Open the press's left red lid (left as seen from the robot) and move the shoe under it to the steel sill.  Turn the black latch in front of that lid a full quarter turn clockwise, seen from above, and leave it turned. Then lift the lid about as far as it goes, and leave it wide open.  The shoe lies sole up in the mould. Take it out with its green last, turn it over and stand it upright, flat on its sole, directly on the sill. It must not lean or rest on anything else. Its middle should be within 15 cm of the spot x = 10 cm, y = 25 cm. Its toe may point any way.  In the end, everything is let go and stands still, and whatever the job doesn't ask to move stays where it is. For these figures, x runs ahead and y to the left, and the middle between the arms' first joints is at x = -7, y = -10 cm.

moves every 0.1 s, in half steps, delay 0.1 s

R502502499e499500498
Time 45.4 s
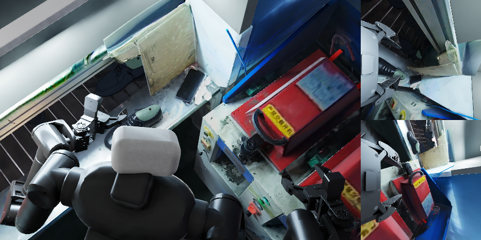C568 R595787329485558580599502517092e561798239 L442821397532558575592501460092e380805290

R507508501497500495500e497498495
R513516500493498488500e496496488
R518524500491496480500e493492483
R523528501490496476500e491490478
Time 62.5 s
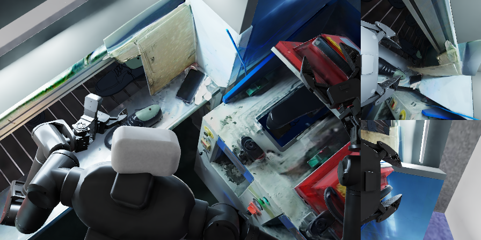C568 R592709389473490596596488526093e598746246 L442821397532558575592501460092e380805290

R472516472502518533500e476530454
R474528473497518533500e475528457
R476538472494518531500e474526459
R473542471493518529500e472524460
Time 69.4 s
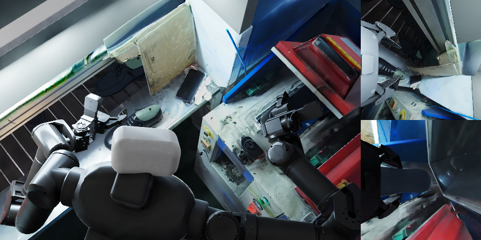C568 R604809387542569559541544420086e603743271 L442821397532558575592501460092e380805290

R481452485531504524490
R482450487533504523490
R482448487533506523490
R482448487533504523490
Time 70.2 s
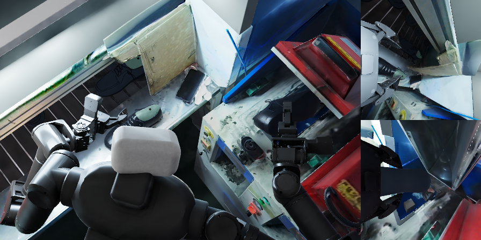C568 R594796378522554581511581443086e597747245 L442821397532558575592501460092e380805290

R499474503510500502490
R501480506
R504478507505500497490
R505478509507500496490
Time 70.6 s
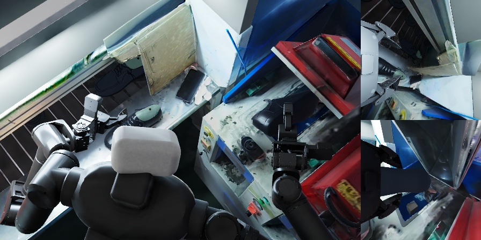C568 R594796377521553582510583444086e596748241 L442821397532558575592501460092e380805290

R505476509507500496490
R504478507505500497490
R504478507505502497490
R504476507505500497490
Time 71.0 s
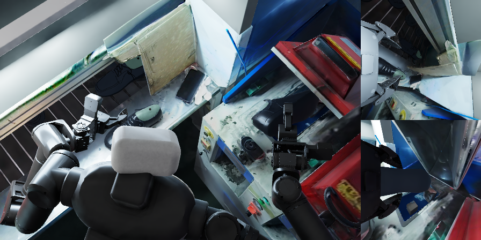C568 R594796377522553582509583444086e596748241 L442821397532558575592501460092e380805290

R500478509505498497490
R505478509507500496490
R508476507507502496490
R504478507505500497490
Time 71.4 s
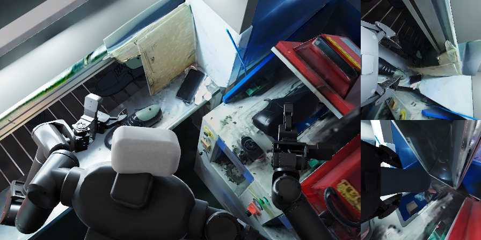C568 R594796378522552582509583445086e596748242 L442821397532558575592501460092e380805290

R500480509505500497490
R502478508505500497490
R500478509505498497490
R500478509507498496490
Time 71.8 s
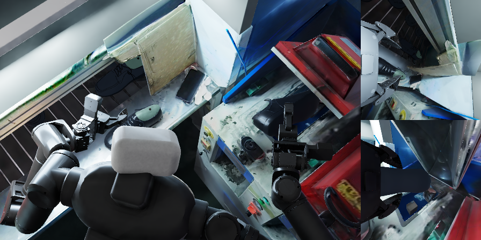C568 R593796378521553582509582444086e596748242 L442821397532558575592501460092e380805290

R506476508507500496490
R507478505505502497490
R506480506505500497490
R502478508505500497490
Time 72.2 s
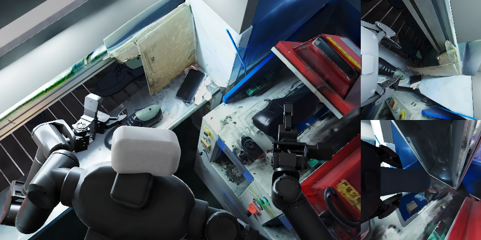C568 R594796377521553582509583444086e596748242 L442821397532558575592501460092e380805290

R499478512507498496490e501498502
R483480518511492494490e503498505
R460484528515484494490e506496511
R437492531519478497490e508494516
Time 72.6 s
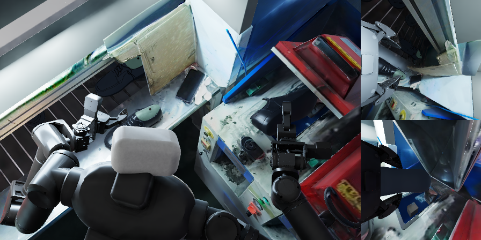C568 R590795380517549586513585449086e596748243 L442821397532558575592501460092e380805290

R418498530521474498490e511494521
R400500526523470501490e511494526
R385502518525466505490e512496527
R374500506527464508490e511496528
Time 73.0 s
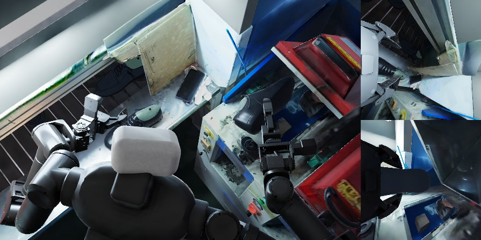C568 R570797385497534594520592467086e598747247 L442821397532558575592501460092e380805290

R373498491527464513490e511498528
R372492477526464515490e510500527
R381488468525468518490e508502528
R392484462524472519490e508506528
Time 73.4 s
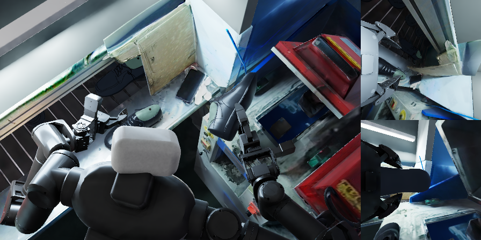C568 R544797381471515594515598489086e600747253 L442821397532558575592501460092e380805290

R408482458519476519490e505506522
R425478461517480518490e504504516
R446478467515484515490e502504512
R467480481509490509490e502502508
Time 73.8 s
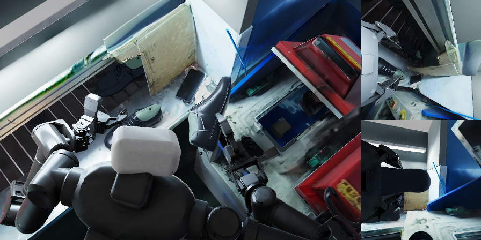C568 R528795372456501590502600500086e601748257 L442821397532558575592501460092e380805290

R487484493506496503490e502500504
R494482501507498501490
R495482503
R495480503
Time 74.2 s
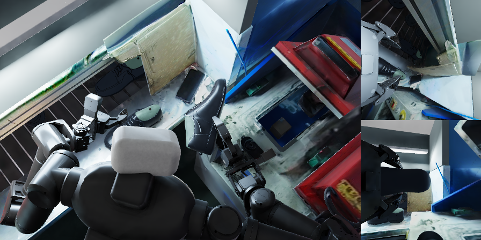C568 R528796371455500589501600501086e601748257 L442821397532558575592501460092e380805290

R495480503
R495480503
R494480501
R494480501
R495480503
R495480503 L512500496498502496500e498500501
R494480501 L543500486496512488500e494498506
R495480503 L581498473491522478500e486494512
R495480503 L610496451486530469500e481492519
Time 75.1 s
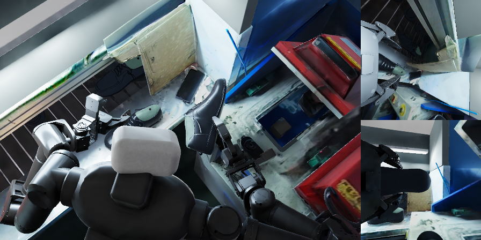C568 R528796371455500589502600501086e601748258 L451821394544558569587491452092e378804292

R495480503 L628486434479536461500e476488524
R495480503 L638478411471538454500e473486530
R495480503 L628464405467538450500e469482532
R496484500 L615456396460536446500e467478531
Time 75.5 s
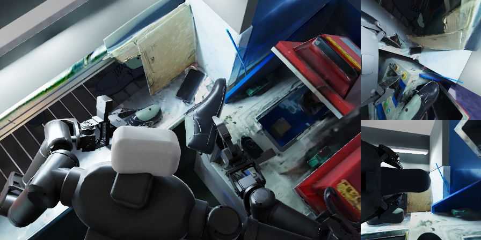C568 R527795372455499589501600502086e601748258 L480814376578547542562453437092e373802297

R497488499 L593448406456530446500e466476534
R500494500 L571444420450524448500e467474536
R500494500 L546446446446516454500e470474537
R500494500 L526456473447508460500e470474534
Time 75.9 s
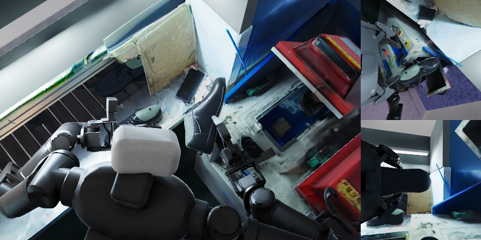C568 R527794372455498589501600503086e601748258 L496800359597520513524415454092e367797304

R500494500 L512468498450500465500e473472530
R501496502 L502486517451496472500e476474527
R501496502 L494500528457492480500e481476524
R500496500 L491510534466490487500e483480520
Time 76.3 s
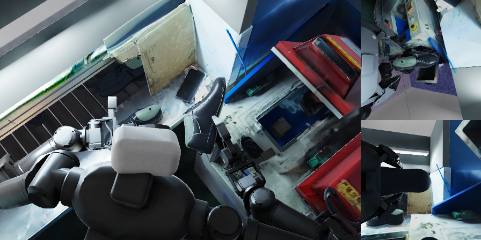C568 R527794372455498589501600503086e601748258 L497794362599501513503401487092e362792309

L492514527475492491500e488484516
L493512517486494496500e493490508
L498506505e497496504
hold
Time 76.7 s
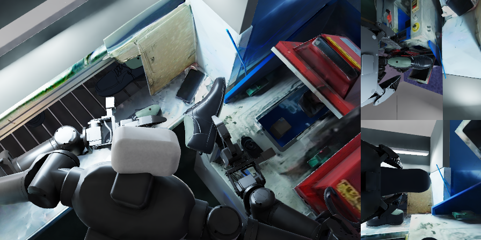C568 R527794372455498589501600503086e601748258 L496796366598498517499400499092e360789311

hold
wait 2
L504498503e503502505
L517496511499500498500e510512515
L535496520498498496500e524522528
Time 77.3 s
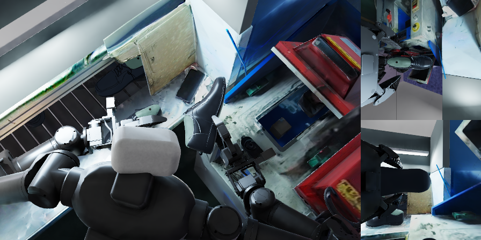C568 R527793372455498589501600503086e601748257 L497796366599498517498400499092e361791313

L553492526499496494500e535530540
L568490521499498494500e545532551
L580490514e552532563
L588490508502504499500e557526569
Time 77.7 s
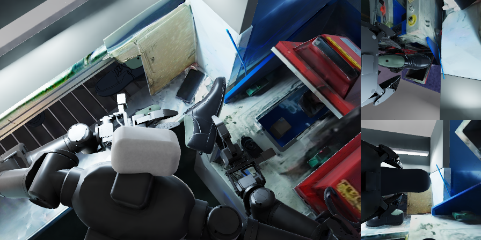C568 R527793372455498589501600503086e601748257 L510794372598495520495400500092e369796323

L588492499503508501500e557518574
L582496493504508503500e553508569
L571498489505506504500e546502562
L554502487505506504500e536498547
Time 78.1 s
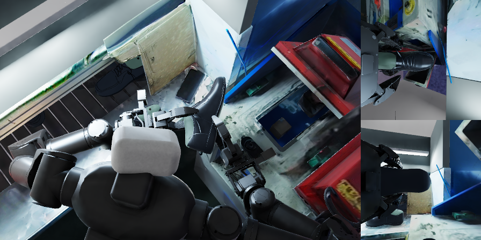C568 R527793372455498589501600503086e601748257 L526793371599496516496400498092e378798335

L531502490502504504500e522498529
L512504498e508500511
L504500500
hold
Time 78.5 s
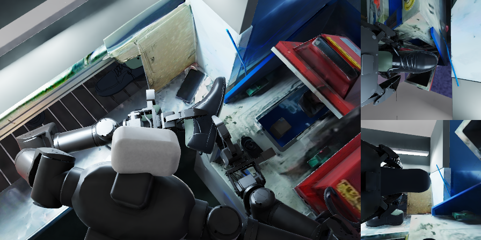C568 R527793372455498589501600503086e601748257 L530793370599497514498400498092e382798339

hold
hold
L500502500500500500460
L500502500500500500460
L500502500500500500460
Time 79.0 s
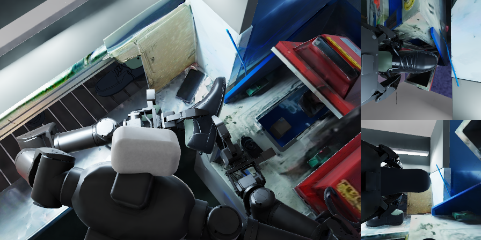C568 R527793372455497589501600504086e601748257 L530793370599498514498400498082e382798340

L500498500502500499460
L500498500502500499460
L500500500500500500460
L500500500
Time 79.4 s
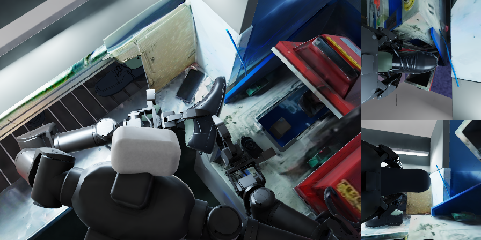C568 R527793372455497589501600504086e601748257 L530793370599497514498400498082e382798340

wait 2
L500498500
R498502501498500501514 L501498497
R498502501498500501507 L499498498
R498500501500500500506 L500498500
hold
